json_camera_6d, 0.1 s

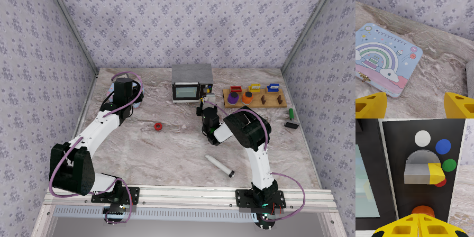R 139 -99 1026, -2 -80 60, 100 -1 2, 0. L -209 -123 911, -4 -44 90, 95 -30 -10, 50. Camera 906, -2 -53 -85
{"right": {"position": [0.139, -0.099, 1.026], "rotation": [0.010, -0.603, -0.798, 1.000, -0.013, 0.022], "gripper": 0.000}, "left": {"position": [-0.209, -0.123, 0.911], "rotation": [-0.317, -0.847, -0.427, 0.948, -0.302, -0.104], "gripper": 0.050}}

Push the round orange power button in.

{"right": {"position": [0.143, -0.094, 1.048], "rotation": [-0.021, -0.636, -0.772, 1.000, -0.022, -0.009], "gripper": 0.000}, "left": {"position": [-0.209, -0.123, 0.911], "rotation": [-0.316, -0.848, -0.426, 0.948, -0.302, -0.103], "gripper": 0.050}}
